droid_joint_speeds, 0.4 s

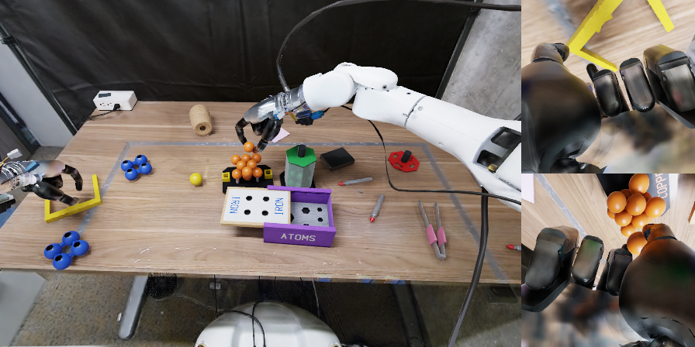R joints 0 -31 -65 -76 -22 25 34, 587 59 141, -16 24 -96, -78 -63 -3, 26, tips -21 -143 240, -21 -181 241, -3 -138 146, 20 -138 142, 36 -148 131. L joints 74 49 -21 -89 35 -16 -28, 478 517 70, 6 -19 -98, 93 36 -1, 30, tips -30 147 229, -31 186 230, -6 148 137, 11 154 131, 27 162 117. Camera 30 23 631, 68 1 -73, 1 -100 -1

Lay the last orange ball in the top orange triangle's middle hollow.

[-0.04, 0.12, -0.02, 0.15, 0.00, -0.13, -0.03, 0.81, 0.000, 0.000, 0.000, 0.000, 0.000, 0.000, 0.000, 0.000, 0.000, 0.000, 0.000, 0.000, 0.000, 0.000, 0.000, 0.06, -0.01, -0.10, 0.14, 0.04, 0.01, 0.08, 0.67, 0.000, 0.000, 0.000, 0.000, 0.000, 0.000, 0.000, 0.000, 0.000, 0.000, 0.000, 0.000, 0.000, 0.000, 0.000]
